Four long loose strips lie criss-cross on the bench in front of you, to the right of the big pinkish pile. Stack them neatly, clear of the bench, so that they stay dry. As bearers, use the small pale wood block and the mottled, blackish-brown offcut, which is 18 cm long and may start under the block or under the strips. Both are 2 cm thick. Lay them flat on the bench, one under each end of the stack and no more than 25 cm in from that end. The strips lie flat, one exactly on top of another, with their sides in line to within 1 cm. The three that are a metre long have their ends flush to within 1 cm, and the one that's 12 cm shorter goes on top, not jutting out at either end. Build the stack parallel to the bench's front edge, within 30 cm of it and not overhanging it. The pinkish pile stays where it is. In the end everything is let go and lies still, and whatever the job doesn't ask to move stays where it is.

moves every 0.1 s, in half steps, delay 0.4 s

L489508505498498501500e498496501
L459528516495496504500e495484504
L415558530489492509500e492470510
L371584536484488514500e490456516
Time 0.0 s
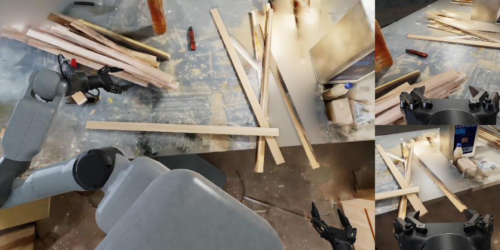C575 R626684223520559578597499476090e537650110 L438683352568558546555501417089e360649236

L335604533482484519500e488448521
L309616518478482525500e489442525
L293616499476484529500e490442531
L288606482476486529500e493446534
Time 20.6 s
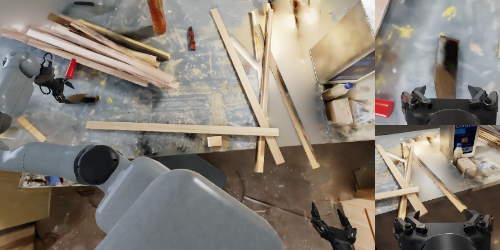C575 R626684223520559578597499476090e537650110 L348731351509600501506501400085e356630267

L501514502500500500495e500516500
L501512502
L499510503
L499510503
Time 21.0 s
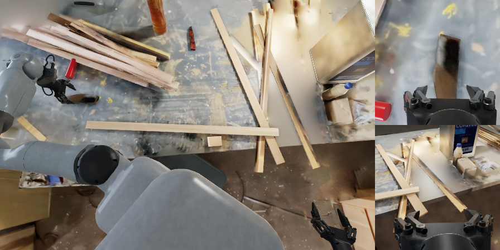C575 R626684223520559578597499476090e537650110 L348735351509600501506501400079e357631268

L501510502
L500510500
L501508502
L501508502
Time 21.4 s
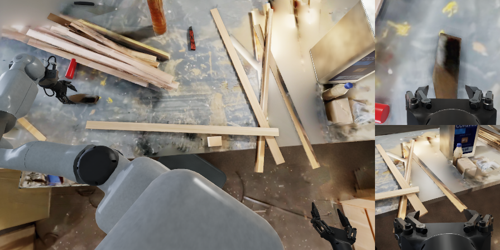C575 R626684223520559578597499476090e537650110 L348737351509600501506500400076e357632268

L501510502
L501510502
L501510502
L501510502
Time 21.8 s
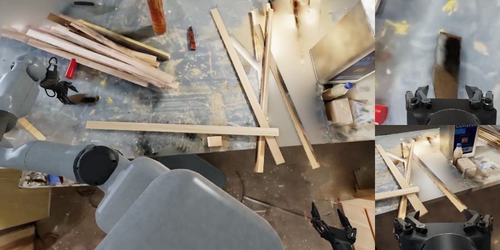C575 R626684223520559578597499476090e537650110 L348739351509600501506500400076e357633269

L500506500
hold
hold
hold
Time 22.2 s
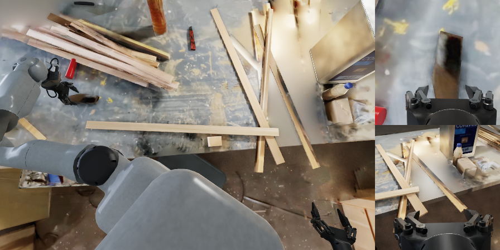C575 R626684223520559578597499476090e537650110 L348741351509600501506500400076e357633269

hold
L501500502500502500460
L501500502500502500460
L498500501500500500460
L497500499500500500460
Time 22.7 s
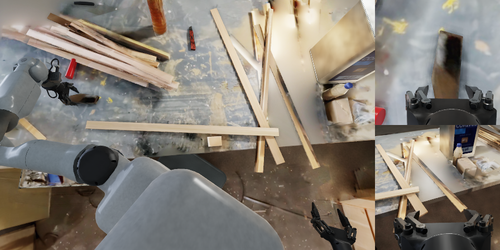C575 R626684223520559578597499476090e537650110 L348741351509600501506500400076e357633270

L498500501500500500460
L500500500501500502460
L500482500
L500466500
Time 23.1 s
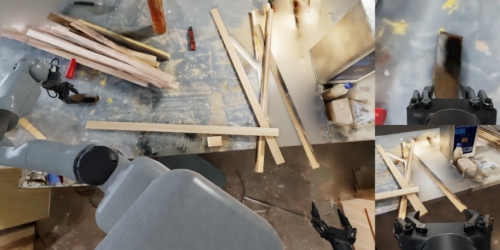C575 R626684223520559578597499476090e537650110 L348741351509600501505501400055e357633270

L502444495
L503432488
L504432479
L507440473
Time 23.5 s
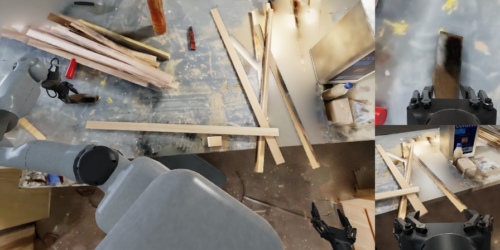C575 R626684223520559578597499476090e537650110 L348739351509600501505501400055e357633268

L507456471
L507468477
L503484488
L500494496
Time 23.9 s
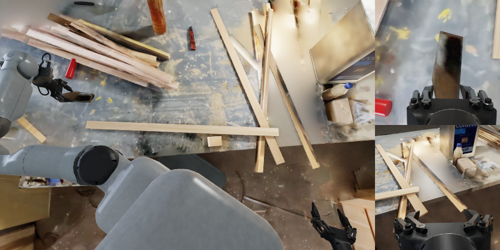C575 R626684223520559578597499476090e537650110 L349727347509600501505501400055e356631262

hold
hold
L496500486e500500489
L487506456498498501490e500498461
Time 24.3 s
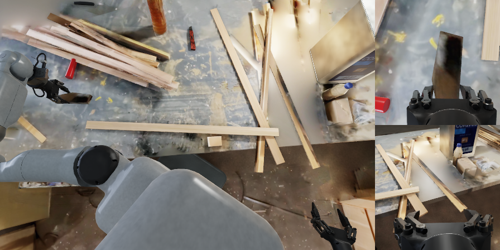C575 R626684223520559578597499476090e537650110 L350722344509600501505501400055e356630256

L478514413497496503490e503496424
L479520376497494503490e512496389
L494524349498494501490e524496364
L512528337498494501490e539496353
L534528338497494499490e552498354
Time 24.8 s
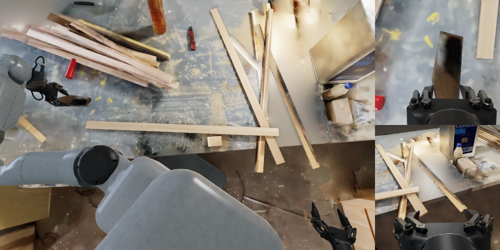C575 R626684223520559578597499476090e537650110 L348722337508600501506501400055e356630250

L555524350501496497490e565500361
L567520371503496497490e571500376
L571516395502496495490e570500398
L563510430502498495490e557502426
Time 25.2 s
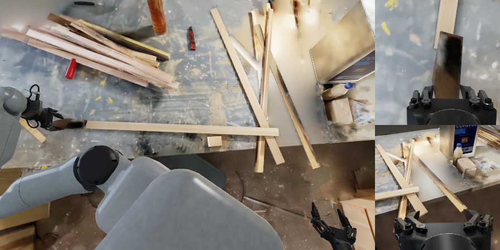C575 R626684223520559578597499476090e537650110 L345727306505600500512499401055e362629224

L542506461e536502458
L520502486e516500482
L506500499
hold
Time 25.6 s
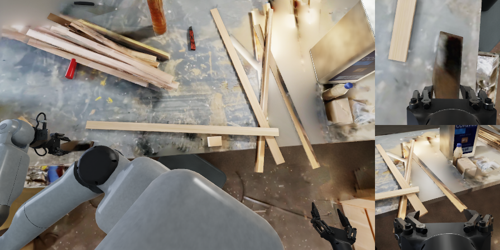C575 R626684223520559578597499476090e537650110 L357731281507600501516500401055e375629201

hold
hold
L503508501
L503516501
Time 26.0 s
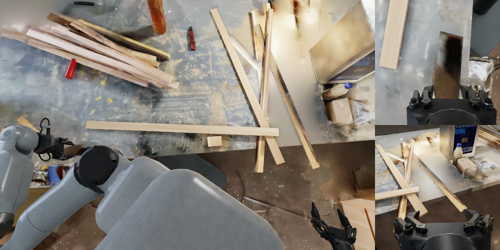C575 R626684223520559578597499476090e537650110 L360732278508600501516500401055e378629197

L502518499e494486507
L499516498e493482510
L498510495
L498510496
L497510499
L499512498
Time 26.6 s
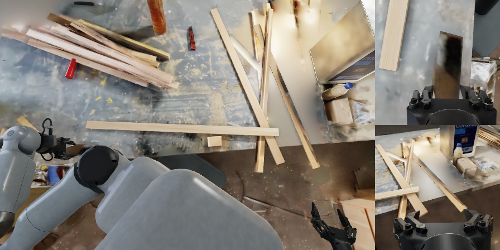C575 R626684223520559578597499476090e537650110 L361734279509600502515501401055e378629197

L499512498
L499512498
L497510499
L497510499
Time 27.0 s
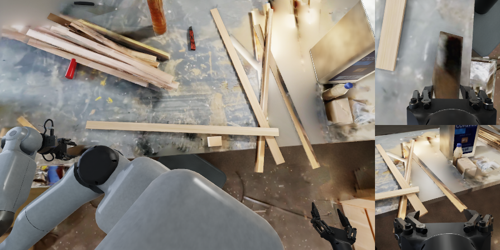C575 R626684223520559578597499476090e537650110 L361736278508600502515500401055e377628198

L497512499
L500510500
L500508500
L499508498
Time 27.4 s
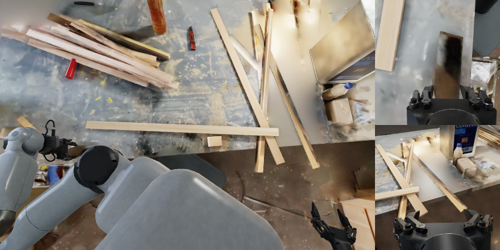C575 R626684223520559578597499476090e537650110 L361738278508600502515500401055e377629198

L499510498
L497512499
L497508499
L499504498
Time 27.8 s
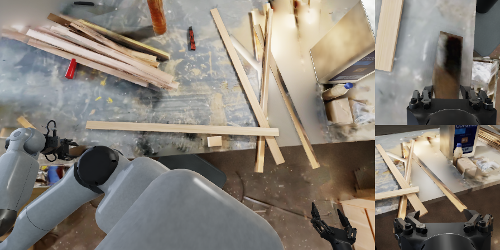C575 R626684223520559578597499476090e537650110 L361740278508600502515500401055e377630199

hold
hold
hold
L500502500500500500518
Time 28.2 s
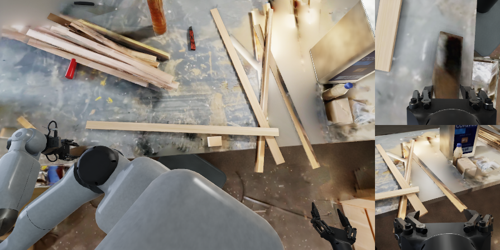C575 R626684223520559578597499476090e537650110 L361741278509600502515500401055e376631199

L500500500500500500518
L498500501500500500516
L498500501500500500505
hold
hold
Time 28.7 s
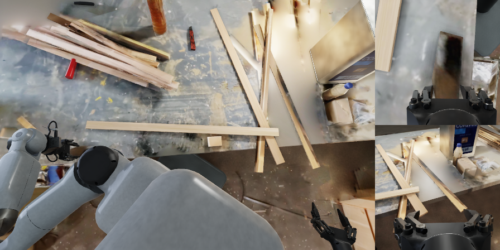C575 R626684223520559578597499476090e537650110 L361741278508600502515500401061e376631199

hold
L500480500
L498460501
L481436497502498499500
L468422497
L436426494501492497500
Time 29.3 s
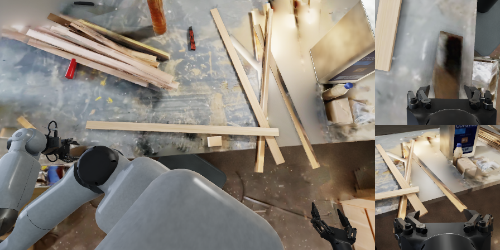C575 R626684223520559578597499476090e537650110 L361741278509600502515500401071e377630199

L413436493500488496500
L424460492500490500500
L452478495500494500500
L474486496
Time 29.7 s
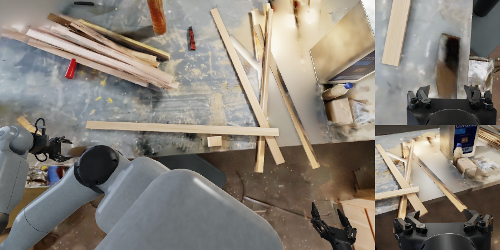C575 R626684223520559578597499476090e537650110 L357728278511599503517501401071e378625197

L470484496500496500500
L470484496
L470486496501496497500e494482511
L472486497e492482512
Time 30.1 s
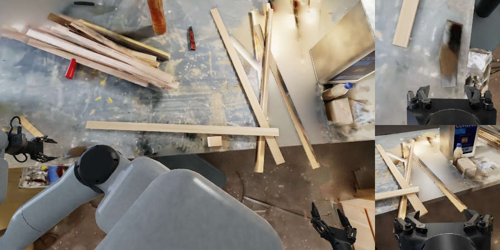C575 R626684223520559578597499476090e537650110 L346721277513599504522501402071e377622199

L477490493
L480490496500496500500
L477486497
L471484498499496498500
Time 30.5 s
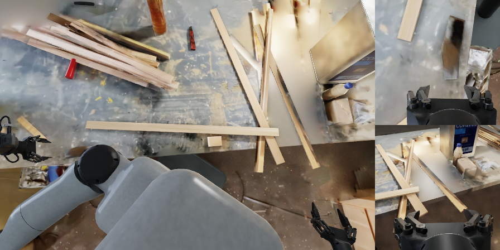C575 R626684223520559578597499476090e537650110 L340718277515599505524502403071e376620201

L471484498
L470484496499496498500
L472484495
L470486496500496500500
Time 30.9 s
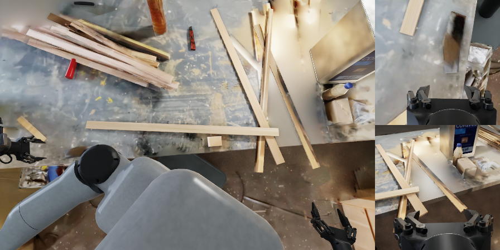C575 R626684223520559578597499476090e537650110 L336716276515599506526501403071e375619202

L479490496
L480490496
L481488497499498498500
L479488498e493486514
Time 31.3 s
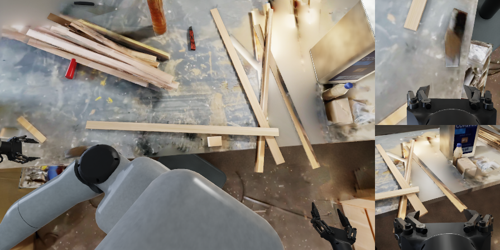C575 R626684223520559578597499476090e537650110 L331713276517598506528501404071e373618204

L479490498500498500500e494486511
L482492495500498500500
L484492494
L485492496499498498500
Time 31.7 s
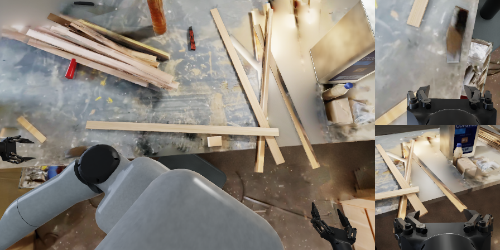C575 R626684223520559578597499476090e537650110 L327711276517598506530501405071e372617206

L487492499
L488494499
L489494496500498500500
L490494498
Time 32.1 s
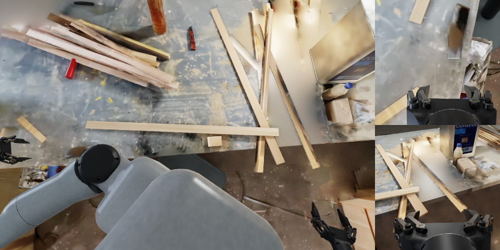C575 R626684223520559578597499476090e537650110 L324709276518598507531501405071e372616208

L490494498
L491494500
L490494498500498500500
L490494498
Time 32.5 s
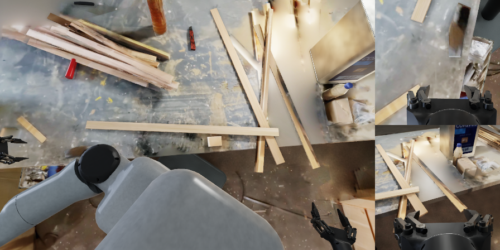C575 R626684223520559578597499476090e537650110 L322709275519598507532501405071e371616209

L490494498
L491494500499500498500
L490492498
L488492497
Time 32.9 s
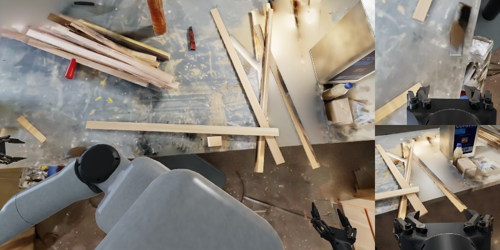C575 R626684223520559578597499476090e537650110 L320708275519598508533501405071e370616210

L490494498500498500500
L496498500
hold
Le501490502
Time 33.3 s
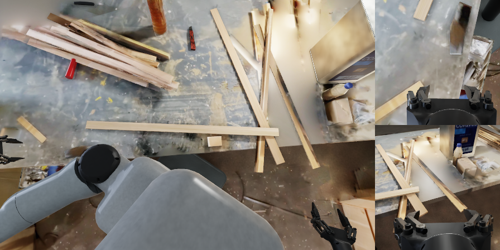C575 R626684223520559578597499476090e537650110 L319707275520598507533501406071e370616211

Le501490502
hold
hold
hold
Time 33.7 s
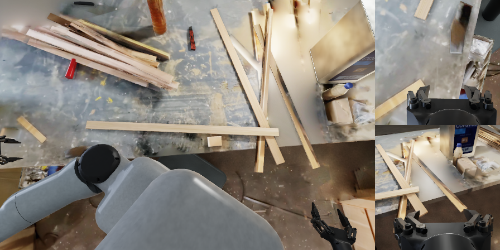C575 R626684223520559578597499476090e537650110 L318706275520598508534501406071e369616211

R501500502e504498500
R500502511497496499500e515494500
R502502523497490497500e536488501
R502504539494484496500e556482503
R501508550494480496500e573476507
R496512565492474497500e589470513
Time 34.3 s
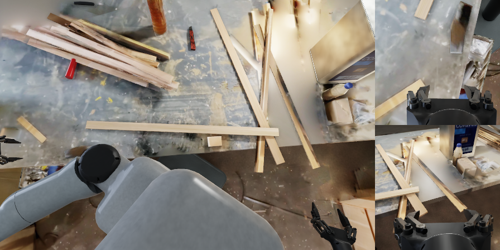C575 R626684223520559578597499476090e538649110 L318706275520598508534501406071e369615211

R492518576489472496500e601466520
R484520591489466496500e613464532
R475526599491462495500e621464544
R465532608489460496500e627466557
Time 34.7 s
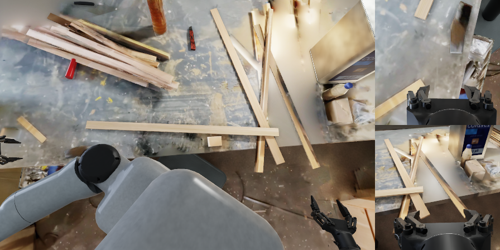C575 R627685231513561578599496487090e549646112 L318706275520598508534501406071e369615211

R451540614489458496500e630468573
R437544623489454496500e631472590
R420554624490452498500e627478607
R401558626491450500500e621486623
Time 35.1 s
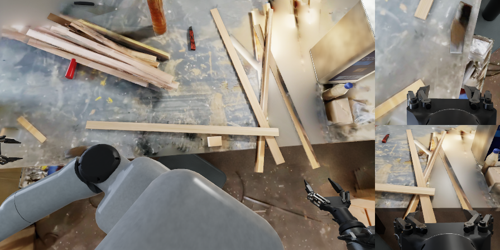C575 R624688248498566575599492510090e570639119 L318706275520598508534501406071e369615211

R384564622492450501500e610492637
R367564619493448503500e598502649
R352568609494448505500e582512658
R334568599496448506500e565520664
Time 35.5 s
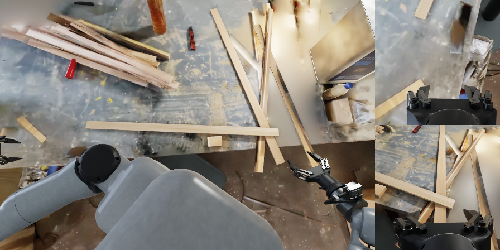C575 R611697272477571567591491540090e595634136 L318706275520598508534501406071e369615211

R323566584496450506500e548526665
R315564570497452508500e530534664
R307558558500452509500e514540663
R307552543500454511500e499544654
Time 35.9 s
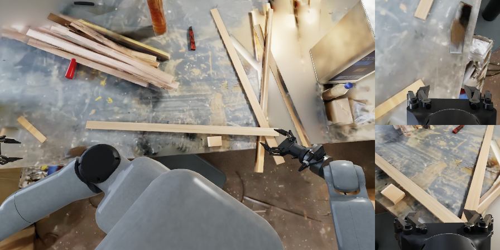C575 R586709294455572553572494569090e612635165 L318706275520598508534501406071e369615211

R309544529499456512500e484546645
R316538515499460512500e475546634
R323530505500464511500e467544620
R338524496502468510500e462540605
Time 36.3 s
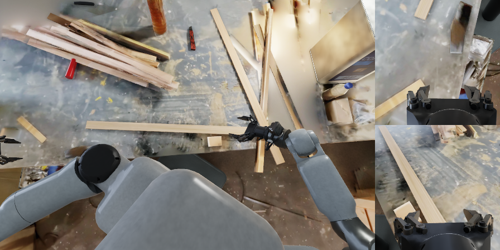C575 R551720308437569535547498588090e618641195 L318706275520598508534501406071e369615211

R355516491502472510500e461536588
R378512487501476508500e461532575
R402508487501480506500e467526559
R430504490501486506500e473518543
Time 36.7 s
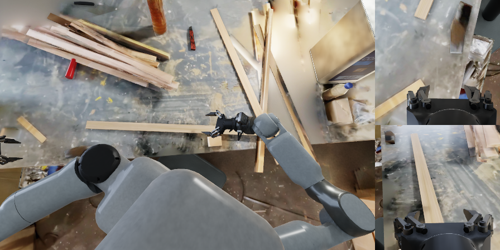C575 R516727311425564517522500597090e614650220 L318706275520598508534501406071e369615211

R457502493500492504500e485512524
R483502497e493506510
R495502498
hold
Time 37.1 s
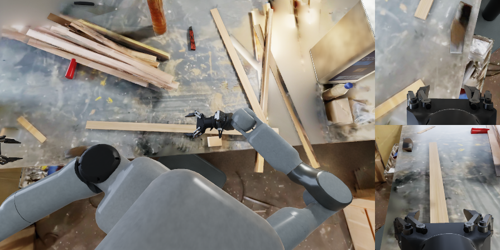C575 R494728309420560506507500600090e607655233 L318706275520598508534501406071e369615211

hold
hold
R500510500500500500487
R500518500500500500487
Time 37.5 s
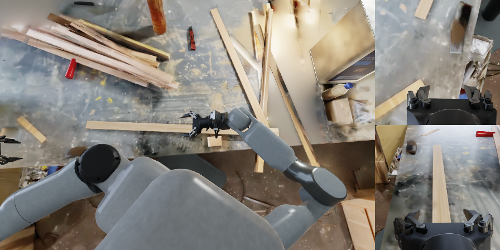C575 R490729308419559504505500600090e605656236 L318706275520598508534501406071e369615211

R502522499500500500491
R502520499
R502518499499500498488
R500518500499500498488
R500516500500500500491
R502516499
